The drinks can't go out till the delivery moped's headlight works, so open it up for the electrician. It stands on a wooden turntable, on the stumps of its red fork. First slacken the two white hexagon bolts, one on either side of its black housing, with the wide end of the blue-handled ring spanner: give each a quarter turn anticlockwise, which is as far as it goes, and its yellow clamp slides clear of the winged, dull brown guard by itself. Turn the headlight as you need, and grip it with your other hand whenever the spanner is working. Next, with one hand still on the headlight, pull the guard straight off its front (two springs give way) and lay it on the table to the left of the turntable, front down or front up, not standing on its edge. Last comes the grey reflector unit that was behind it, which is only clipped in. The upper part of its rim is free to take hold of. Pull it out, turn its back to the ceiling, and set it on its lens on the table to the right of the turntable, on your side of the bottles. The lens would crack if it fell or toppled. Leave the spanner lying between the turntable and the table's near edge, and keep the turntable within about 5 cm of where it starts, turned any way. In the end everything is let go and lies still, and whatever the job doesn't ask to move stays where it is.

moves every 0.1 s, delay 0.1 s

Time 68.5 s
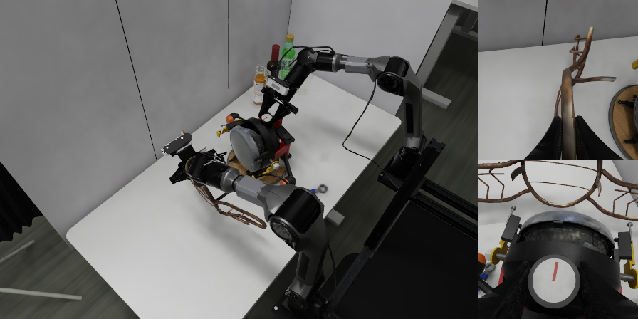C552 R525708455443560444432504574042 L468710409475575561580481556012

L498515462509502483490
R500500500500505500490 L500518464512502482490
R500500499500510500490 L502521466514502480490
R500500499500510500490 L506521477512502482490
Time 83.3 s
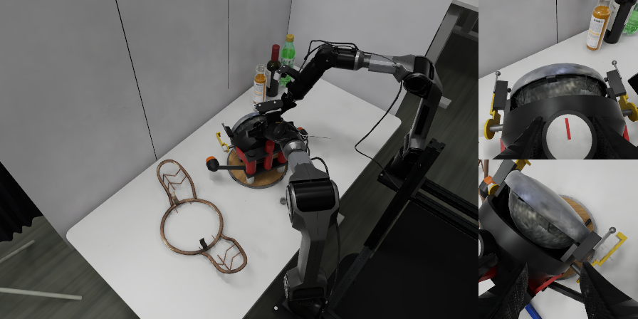C552 R539708467448585492540532586046 L524710450479564574596501526042

L499500500501512500490
L498500500501511500490
L499500500501511500490
L499500501501512499490
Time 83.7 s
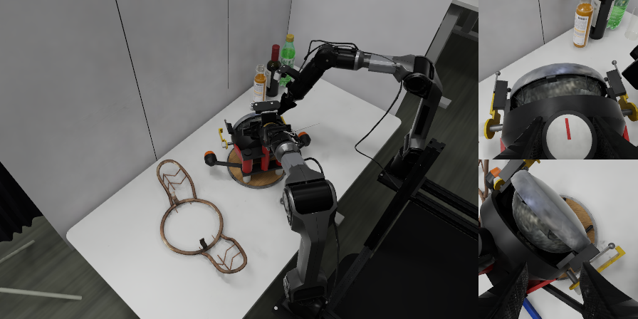C552 R539708467448585492540532586046 L523710450490564576599501513042

L499500501501513499490
L499500501501517499490
L498499501501520499490
L499499502501522499490
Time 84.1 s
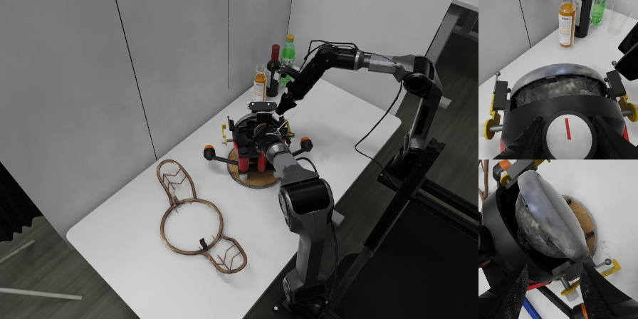C552 R539708467448585492540532586046 L523710450502564577600501496042

L499499502501524499490
L499499503501524498490
L499499503501524498490
L498499503501523498490
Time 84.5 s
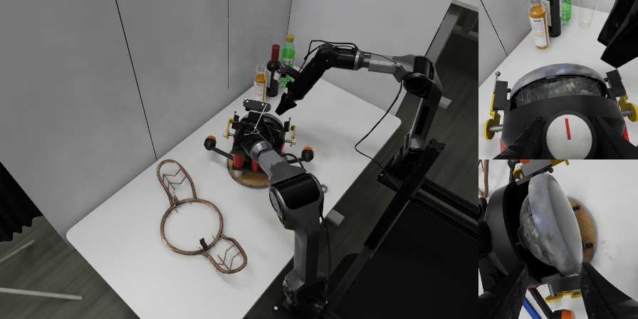C552 R539708467448585492540532586046 L522710449523564574595501470042

L498500504501523498490
L499500504501520497490
L499500504500517497490
L500500504500510497490
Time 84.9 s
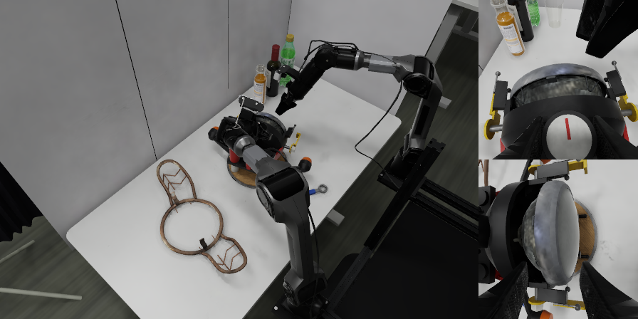C552 R539708467448585492540532586046 L521710450541564565584501446042

L500500503500504497490
L500500503500499497490
L500500503500498497490
L501500503500498497490
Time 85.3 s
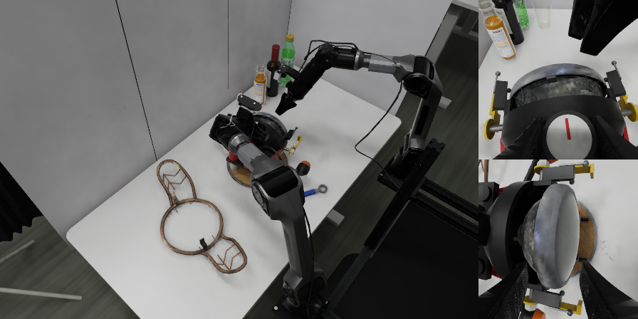C552 R539708467448585492540532586046 L521710450546564562580501440042

L501500503500498497490
L500500503500498497490
L500500503500498497490
R494506496 L500500503500498497490
R489510493501502501500 L500500504500498497490
R486512492 L501500503500498497490
R490510493 L500500503500498497490
R494512495 L500500503500498497490
R495513497 L500500503500498497490
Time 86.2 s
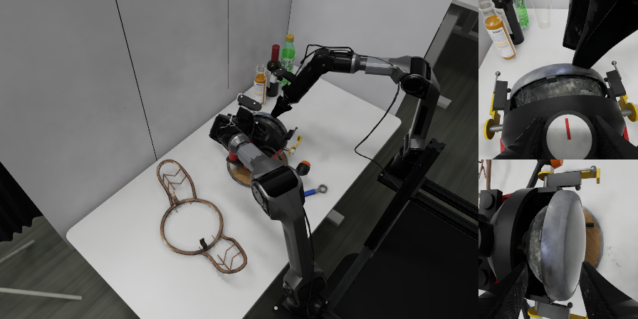C552 R535710465446584493541533585046 L521710450546564562580501440042

R495514497 L500500503500498497490
R496514497 L500500503500498497490
R497513497 L501500503500498497490
R497513497 L501500503500498497490
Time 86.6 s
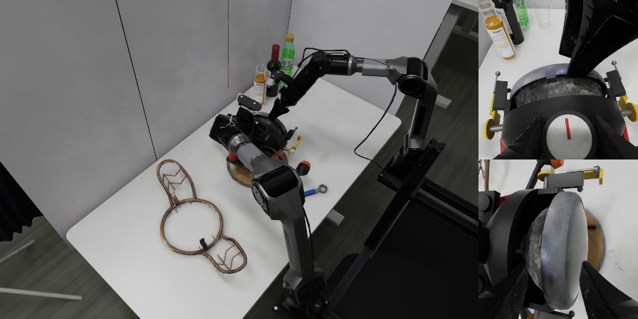C552 R533712465446584493541533585046 L521710450546564562580501440042

R497513497 L500500503500498497490
R498511497 L500500503500498497490
R500508497 L500500503500498497490
R501506498 L501500503500498497490
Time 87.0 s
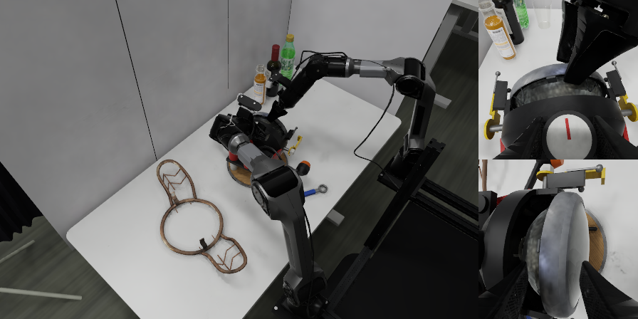C552 R532714465446584494541533585046 L521710450546564562580501440042

R501506498 L501500503500498497490
R501506497 L500500503500498497490
R501506497 L500500503500498497490
R501505498501500498460 L500500503500498497490
R501503499501500499460 L501500503500498497490
R501502500501500499469 L501500503500498497490
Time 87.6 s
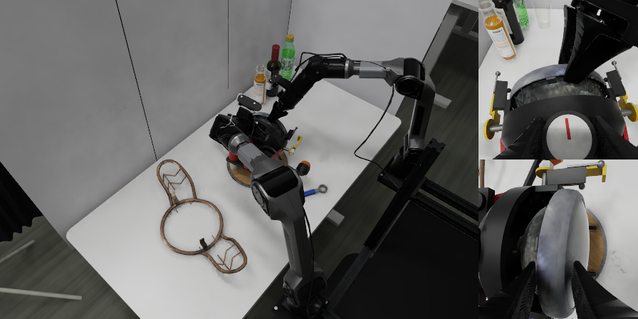C552 R532715465447585495541531586030 L521710450546564562580501440042

R499502497499500500472 L500500503500498497490
R499502497499500500472 L500500503500498497490
R499502497499500500472 L500500503500498497490
R499502497 L500500503500498497490
R499502497 L500500503500498497490
R499502497 L500500503500498497490
R499502497 L500500503500498497490
R499502497 L500500503500498497490
R499502497 L500500503500498497490
R499502497 L500500503500498497490
R499502497 L500500503500498497490
R501500500497500501490 L500500503500498497490
R503499503495500502490 L500500503500498497490
R505498506492500504490 L500500503500498497490
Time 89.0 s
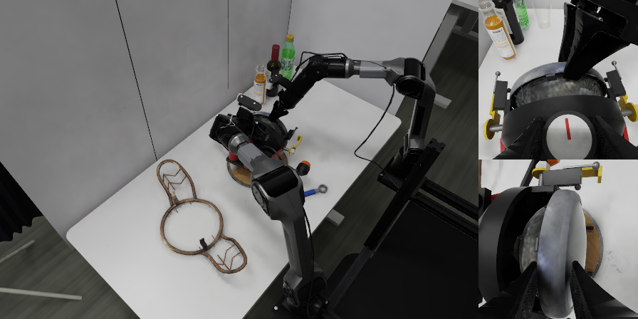C552 R532715466447585495542531586028 L521710450546564562580501440042

R506498509490500505490 L500500503500498497490
R507497509490500506490 L500500503500498497490
R507496509490500506490 L500500503500498497490
R506494507492500505490 L500500503500498497490
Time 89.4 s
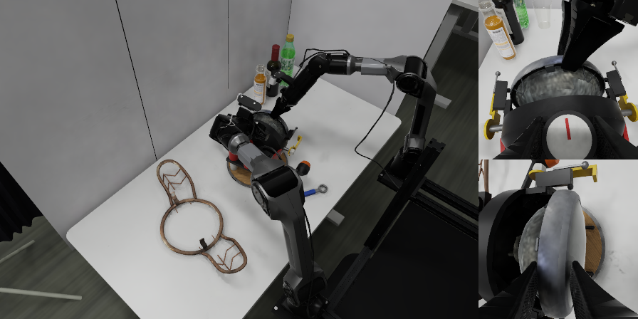C552 R534716469443582488540540582028 L521710450546564562580501440042

R505493505494500504490 L500500503500498497490
R504491503496500502490 L500500503500498497490
R504490503498500501490 L501500503500498497490
R504488503500499500490 L500500503500498497490
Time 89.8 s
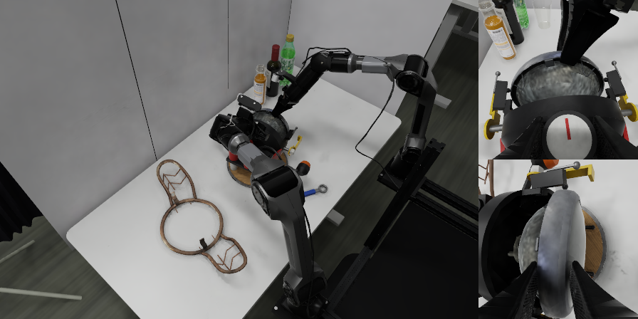C552 R535716470441579484539545580028 L521710450546564562580501440042

R505487504502499499490 L500500503500498497490
R506486507505500498490 L500500503500498497490
R506485508507500497490 L500500503500498497490
R508484511508500496474 L500500503500498497490
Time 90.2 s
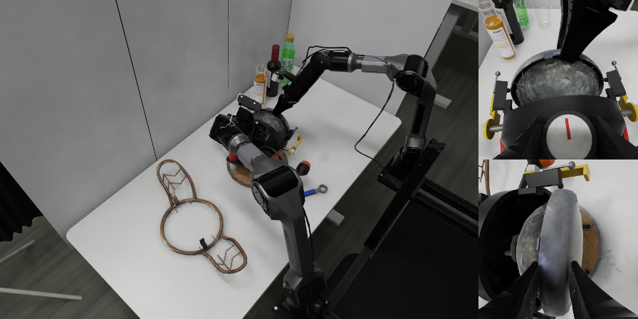C552 R536716472443581486541542581026 L521710450546564562580501440042

R509484513509499496475 L500500503500498497490
R510483515511499496476 L500500503500498497490
R511483517512499496476 L500500503500498497490
R512484518511499497490 L500500503500498497490
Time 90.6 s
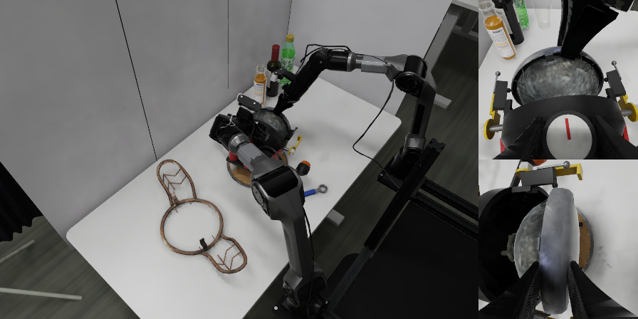C552 R537715473448585491543535584025 L521710450546564562580501440042

R511484517509499498490 L500500503500498497490
R506480514507500500490 L500500503500498497490
R502477514506501503490 L500500503500498497490
R500475516507502504490 L500500503500498497490
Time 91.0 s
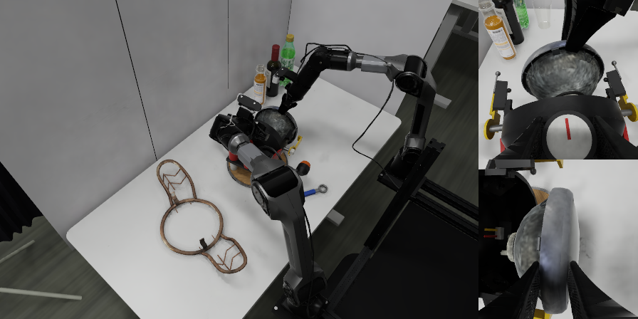C552 R542717476456590496543524587025 L521710450546564562580501440042

R499475514506502505490 L500500503500498497490
R497475512505502506490 L500500503500498497490
R496475509503501506490 L500500503500498497490
R496475508503501507490 L500500503500498497490
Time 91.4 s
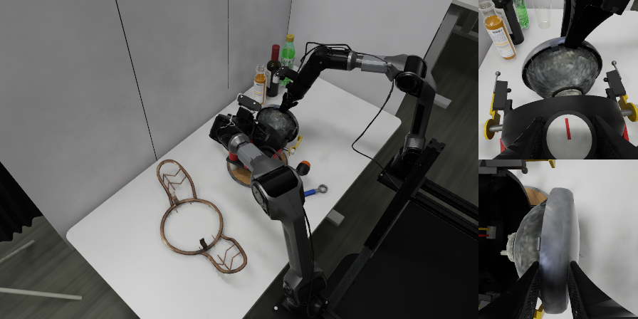C552 R543717477458591499543521588025 L521710450546564562580501440042

R496475508503501507490 L500500503500498497490
R496475508503502507490 L500500503500498497490
R496477507503502506490 L500500503500498497490
R497482505502501505490 L500500503500498497490
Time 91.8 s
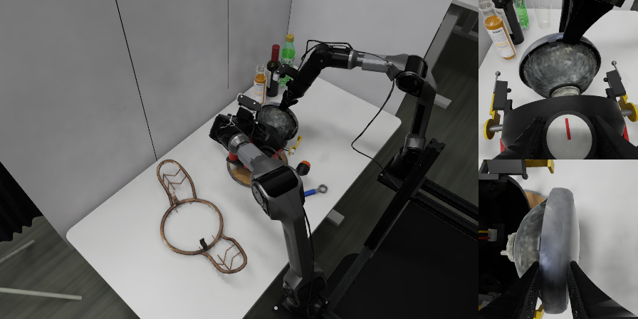C552 R542714479456590500543521588025 L521710450546564562580501440042

R499491503 L500500503500498497490
R500498501 L500500503500498497490
L500500503500498497490
L500500503500498497490
